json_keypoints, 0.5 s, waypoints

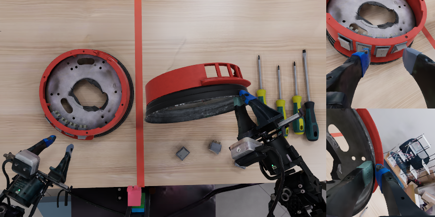R 317 -208 246, 87 44 -23, 46 -55 70, 5. L 219 179 94, 73 -47 -50, -44 -88 18, 42. Camera 296 -39 808, 0 -4 -100, -2 -100 4
{"right": {"points": [212.5, -260.7, 273.3, 311.2, -201.2, 237.6, 322.6, -214.9, 255.0]}, "left": {"points": [131.6, 235.3, 154.6, 205.4, 152.2, 99.8, 232.7, 206.6, 88.9]}}

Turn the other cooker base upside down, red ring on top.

{"right": {"points": [206.0, -267.0, 263.5, 292.3, -183.5, 255.0, 297.1, -188.9, 273.6]}, "left": {"points": [251.0, 145.7, 214.5, 284.1, 46.6, 147.9, 293.9, 95.0, 109.8]}}
